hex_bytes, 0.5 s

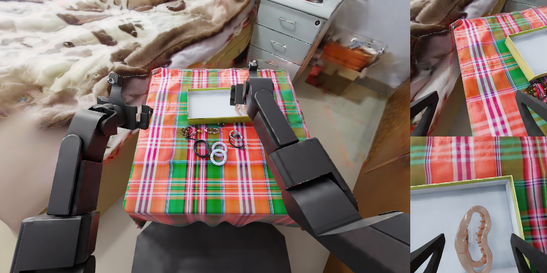R 152 509 456, 3 85 53, 100 -1 -6, 83. L -215 443 359, 19 61 77, 97 0 -24, 99. Base. Camera 568, 0 86 50, 100 0 0

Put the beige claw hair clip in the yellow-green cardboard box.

7727938A383F7DB800293800800800800800800019800800800
